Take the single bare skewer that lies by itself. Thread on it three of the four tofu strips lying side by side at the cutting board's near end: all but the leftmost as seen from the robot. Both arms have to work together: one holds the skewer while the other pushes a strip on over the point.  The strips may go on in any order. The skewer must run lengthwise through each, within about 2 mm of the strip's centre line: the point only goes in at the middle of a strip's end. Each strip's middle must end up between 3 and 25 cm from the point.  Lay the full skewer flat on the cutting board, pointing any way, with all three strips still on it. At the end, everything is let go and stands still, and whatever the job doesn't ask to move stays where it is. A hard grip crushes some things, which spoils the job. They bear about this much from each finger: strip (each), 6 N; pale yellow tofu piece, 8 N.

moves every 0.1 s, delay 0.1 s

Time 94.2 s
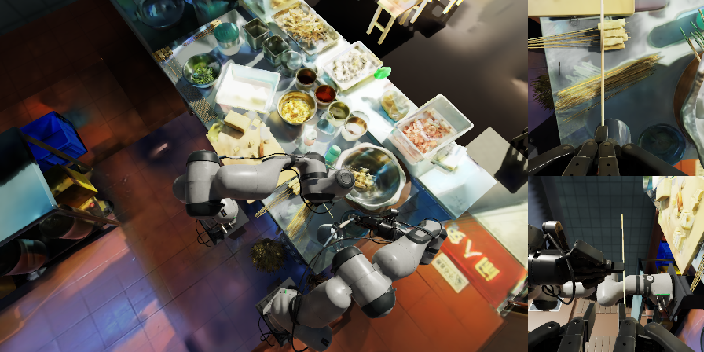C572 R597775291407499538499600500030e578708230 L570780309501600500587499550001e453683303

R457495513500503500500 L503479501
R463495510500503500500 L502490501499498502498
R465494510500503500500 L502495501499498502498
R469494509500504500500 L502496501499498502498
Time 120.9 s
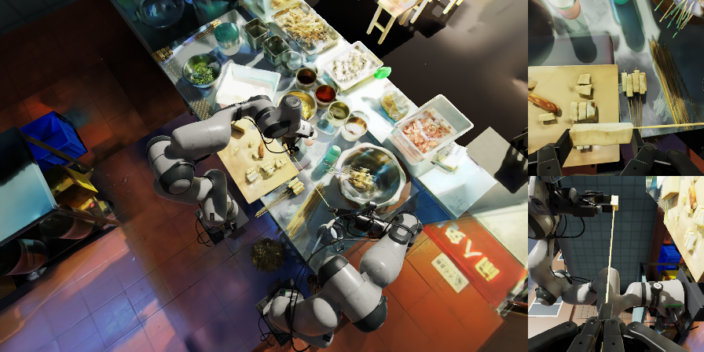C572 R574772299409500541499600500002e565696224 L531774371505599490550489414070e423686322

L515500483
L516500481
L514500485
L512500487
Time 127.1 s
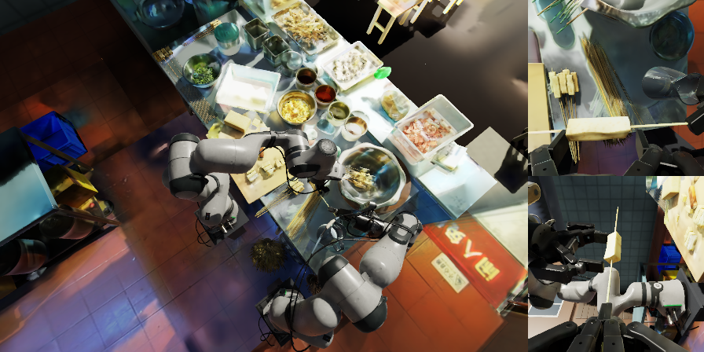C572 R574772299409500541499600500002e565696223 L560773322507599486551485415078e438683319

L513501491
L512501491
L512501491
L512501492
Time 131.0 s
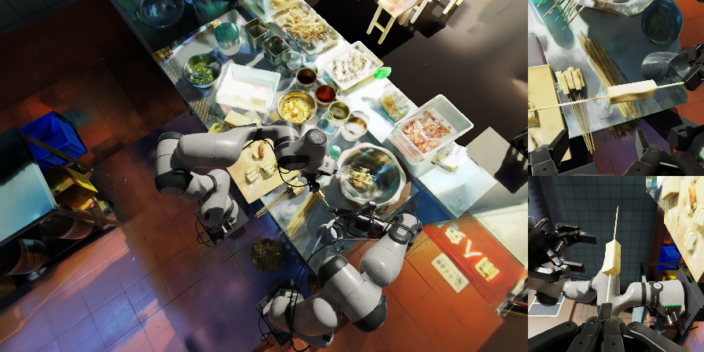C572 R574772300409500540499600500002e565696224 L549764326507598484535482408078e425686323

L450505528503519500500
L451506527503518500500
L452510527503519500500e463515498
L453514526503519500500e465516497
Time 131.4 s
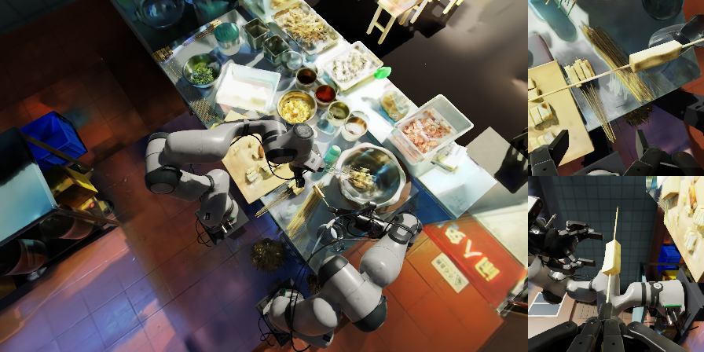C572 R574772299409500541500600500002e565696224 L536766333505599484518483403078e415689325

L455517526503518500500
L457522525503518501500
L458525524503519501500
L460526522503518501500
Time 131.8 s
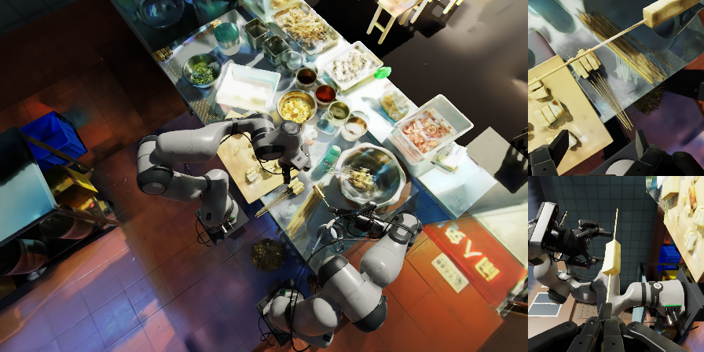C572 R574772299409500541500600500002e565696224 L525773339502599484500484401078e407694325

L462528522503518500500
L463529523503518500500
L465529523503518499500
L466529524503518499500
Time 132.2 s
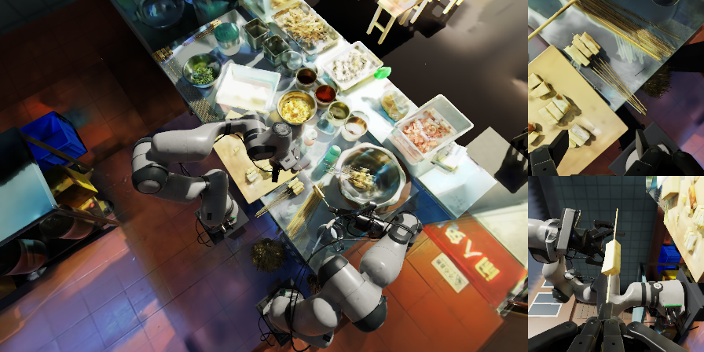C572 R574772299409500541500600500002e565696224 L515782344498599485483485403078e400698326

L467530524503518498500
L468529524503517498500
L468530524503517498500
L469531525504518498500
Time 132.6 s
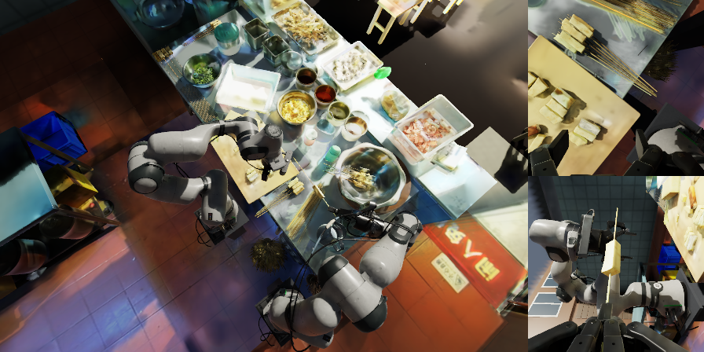C572 R574772299409500541500600500002e565696224 L505793348496599486466485407078e395702325

L470531525504517498500
L472534523503517498500
L474536522503517498500
L476537521503517499500
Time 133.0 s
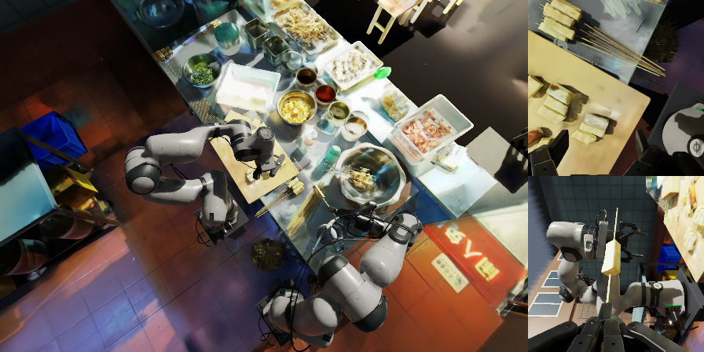C572 R574772299409500541500600500002e565696224 L497803353495599487450486415078e391705324

L479539520503517499500
L482541519504517500500
L483542520504517500500
L483545520504517502500
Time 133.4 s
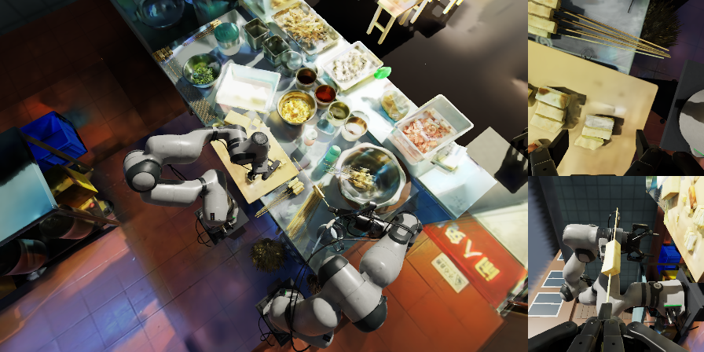C572 R574772299409500541500600500002e565696224 L493816354496599489435489425078e390706325

L483546521504516503500
L483545522504515503500
L485534521504512504500
L486529521504507505500e535478517
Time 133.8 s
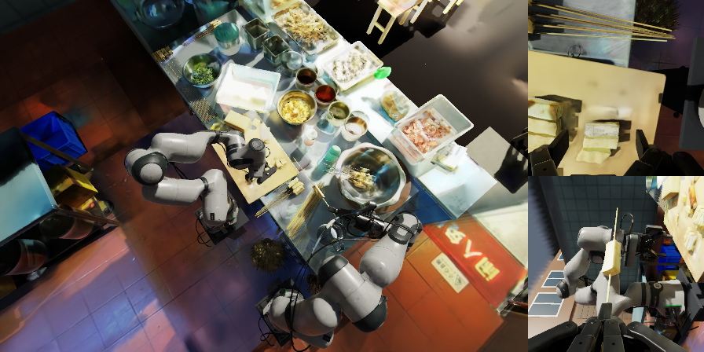C572 R574772299409500541500600500002e565696224 L491829355497600491424492436078e394703327

L487525522504504505500e534480518
L488523522504502504500
L489520523504501504500
L489517523504500505500
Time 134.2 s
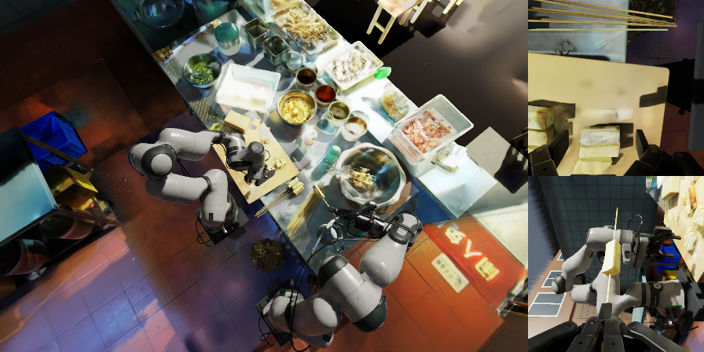C572 R574772299409500541500600500002e565696224 L490836355496599490420491440078e401699332

L489514524504499505500
L489512525505499505500e525489511
L489511526505499504500e523491510
L490510526505499504500
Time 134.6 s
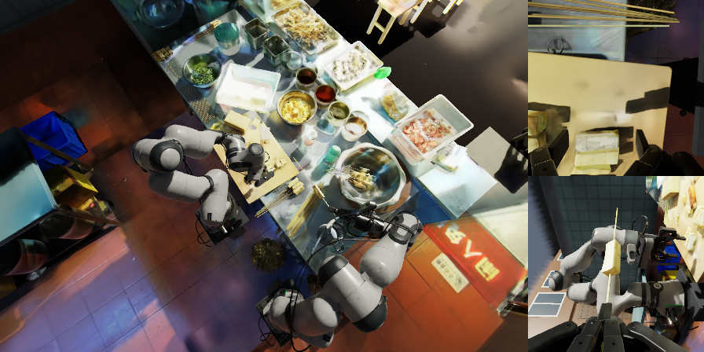C572 R574772299409500541500600500002e565696224 L489840354496599490420490441078e407696335

L491509526505499504500
L491506526505499504500
L491504526506499504500
L492502526506499504500
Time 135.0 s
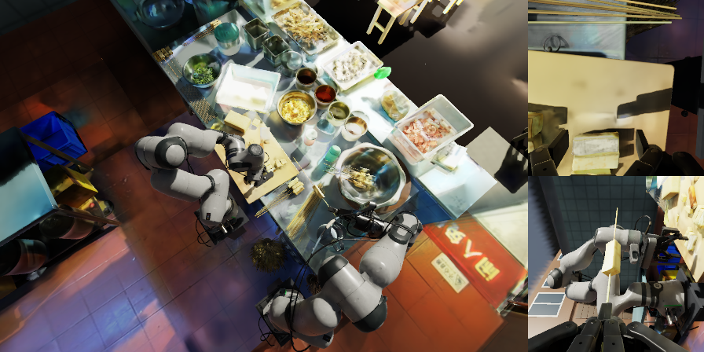C572 R574772299409500541499600500002e565696224 L488843355496599489420490441078e409695337

L492501525506498504500
L492500524505498504500e507497502
L492500524505498504500e506498502
L493500521504499504500
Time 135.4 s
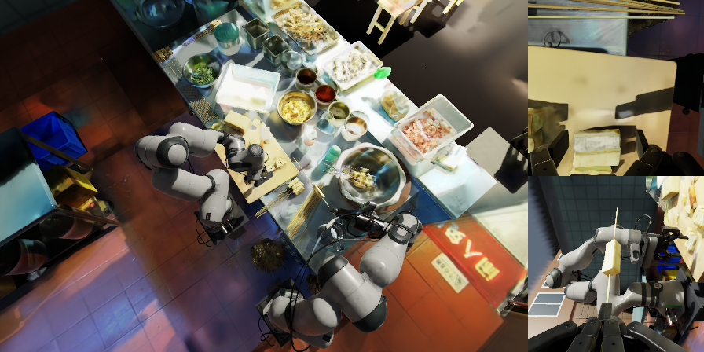C572 R574772299409500541499600500002e565696224 L488843357495599491420491440078e411695337

L494500514503499503500
L495500507501500503500
L497500502
hold
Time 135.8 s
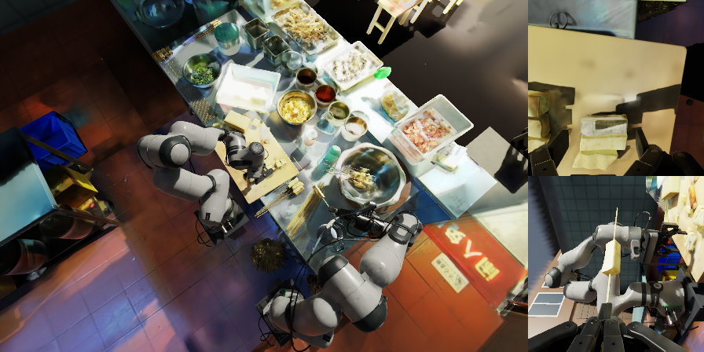C572 R574772299409500541499600500002e565696224 L486843361493600494421491439078e413694337

L500500498
L500500497
L501500497
L501499498
L501499498
L502506498
L502512498
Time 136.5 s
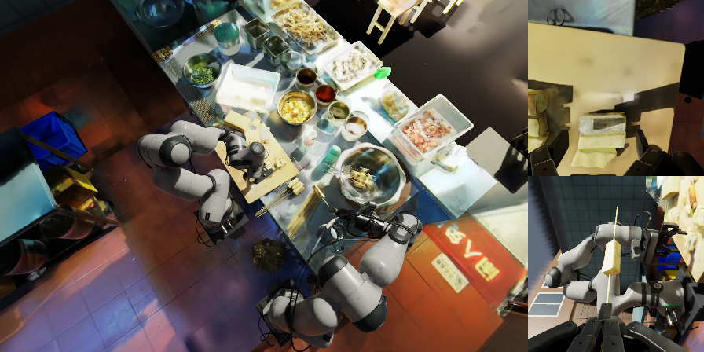C572 R574772299409500541499600500002e565696224 L486843361491599494421490440078e413694338

L503515499500499499500
L502515503
L501513506e529493511
L500512507503500500500e526494510
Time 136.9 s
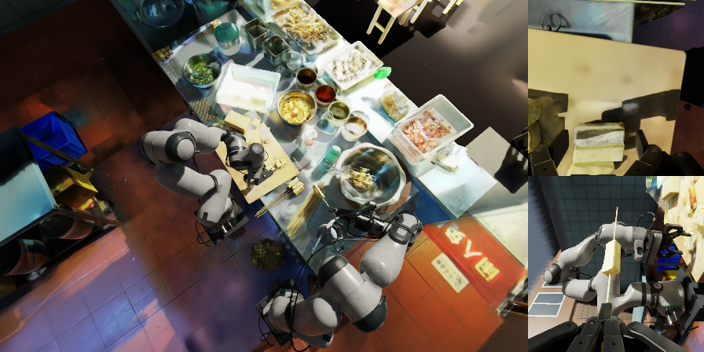C572 R574772299409500541499600500002e565696224 L486847359492599491422488439078e417694342

L501511507503500500500
L502510507
L502510507503500499500
L502506507503500499500
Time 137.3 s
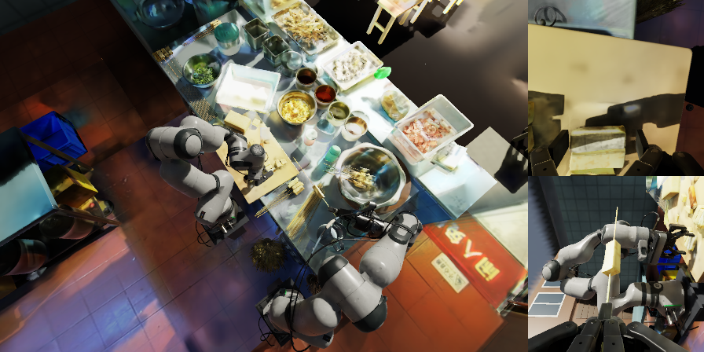C572 R574772299409500541499600500002e565696224 L486850359491599491422488439078e422693345

L502503507503500499500e509498502
L502501507503500499500e505499500
L503500507503500498500
L503500506
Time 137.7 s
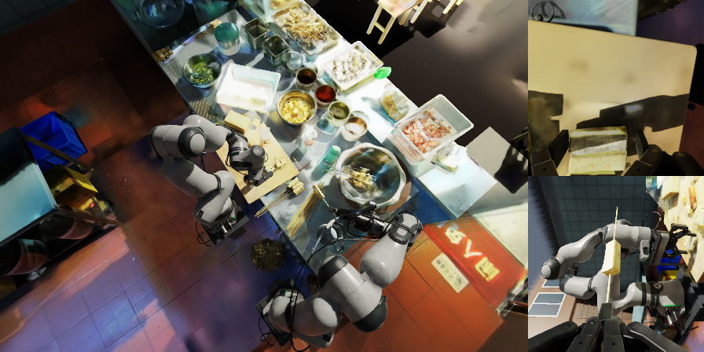C572 R574772299409500541499600500002e565696224 L486852360491599492422488439078e424693347

L504499505
L503499504
L502499503
hold
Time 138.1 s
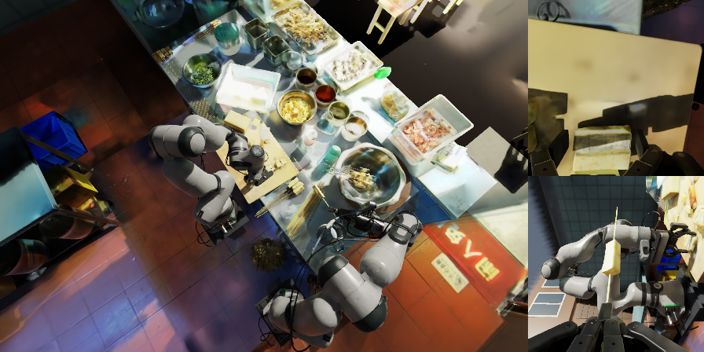C572 R574772299409500541499600500002e565696224 L487852361492600494422490439078e424693347

hold
hold
hold
hold
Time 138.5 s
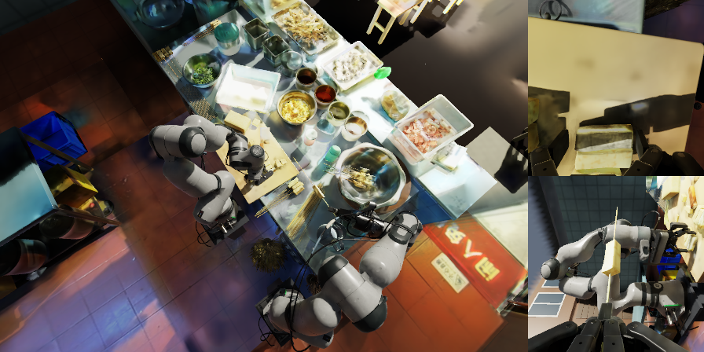C572 R574772299409500541499600500002e565696224 L487852361493600494422491439078e425693346

hold
hold
L500500499499500500487
L500500499499500500487
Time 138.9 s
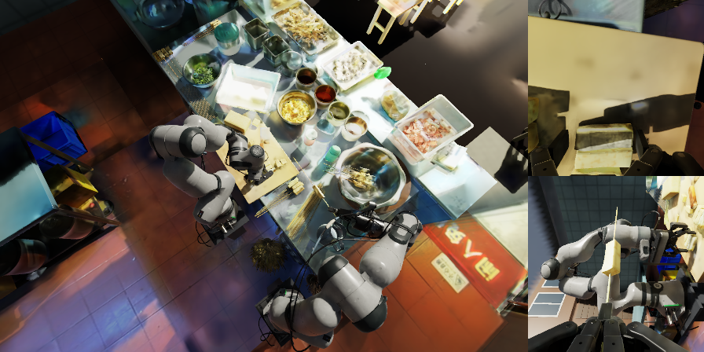C572 R574772299409500541499600500002e565696224 L487852361493600494422491439076e425693346

L500500499499500500490
hold
hold
hold
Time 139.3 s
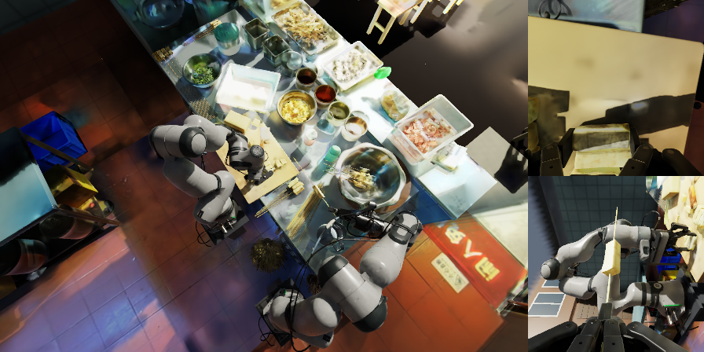C572 R574772299409500541499600500002e565696224 L487852361493600494422491439065e425693346

hold
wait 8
L500500499499501501500
L500501499499501502500
hold
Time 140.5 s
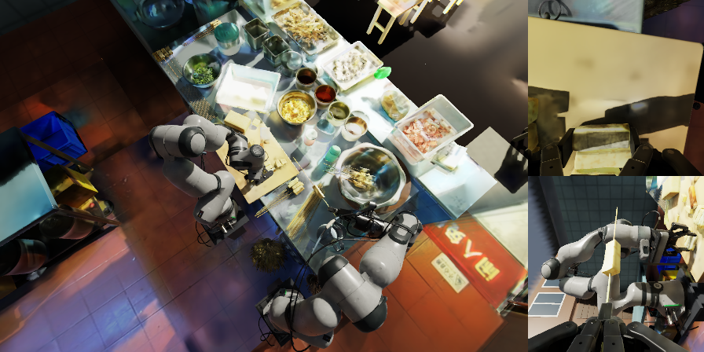C572 R574772299409500541499600500002e565696224 L487852361492599493422490439065e425693346

hold
hold
hold
hold
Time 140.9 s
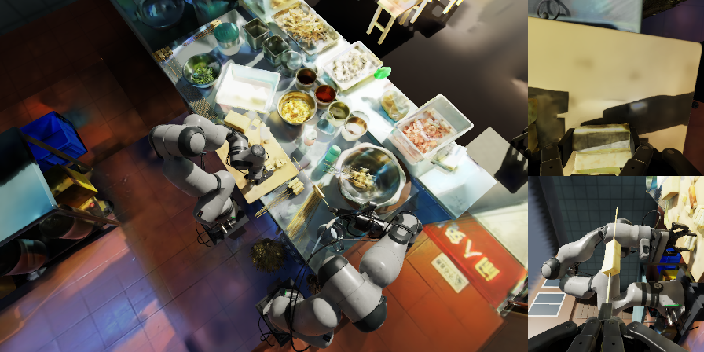C572 R574772299409500541499600500002e565696224 L487852361491599493421489439065e424693347

hold
hold
L500501500499499501500
hold
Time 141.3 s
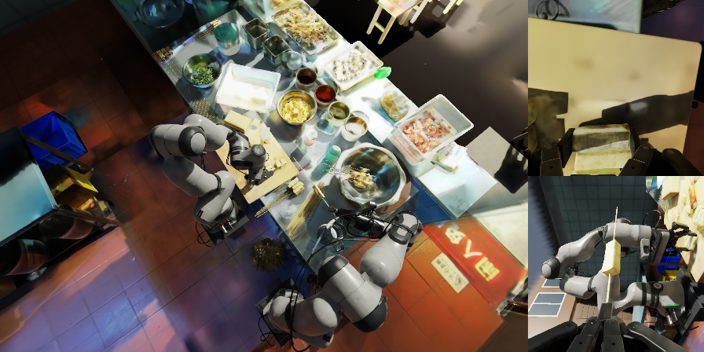C572 R574772299409500541499600500002e565696224 L487852361491599493421488439065e425694348

hold
hold
hold
hold
